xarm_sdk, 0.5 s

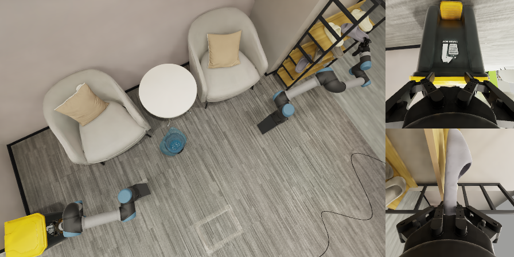R 235 -1722 296, 81 -59 -1, 1 -1 100, 19. L 62 1660 -184, 18 89 -41, -98 19 0, 81. Camera -149 265 1869, 22 -11 -97, -46 -89 0
right.set_servo_cartesian([235.0, -1722.4, 296.3, 90.6, -0.3, 54.1])
right.set_gripper_position(186)
left.set_servo_cartesian([62.3, 1660.4, -183.8, -179.4, 65.5, -100.4])
left.set_gripper_position(808)

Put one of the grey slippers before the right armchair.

right.set_servo_cartesian([229.9, -1720.9, 306.7, 90.4, 0.1, 54.1])
right.set_gripper_position(0)
left.set_servo_cartesian([62.2, 1660.2, -184.0, -179.4, 65.5, -100.4])
left.set_gripper_position(805)
